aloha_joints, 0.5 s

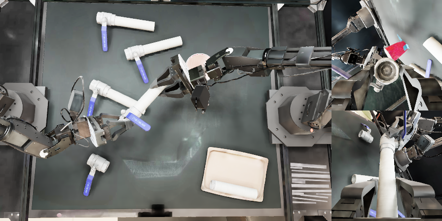R joints -22 6 39 -72 -40 -10, 53 8 154, -32 87 -37, 42 48 77, 32. L joints -32 -5 58 -71 -54 -22, -38 88 154, 37 -88 -30, 36 43 -83, 42. Camera -116 6 863, 15 -3 -99, 0 -100 4
[-0.561, -0.082, 1.006, -1.243, -0.935, -0.380, 0.62, -0.388, 0.099, 0.674, -1.257, -0.695, -0.173, 0.48]

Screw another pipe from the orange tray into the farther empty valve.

[-0.533, -0.065, 0.997, -1.289, -0.800, 0.022, 0.00, -0.302, 0.083, 0.697, -1.365, -0.543, 0.325, 0.00]
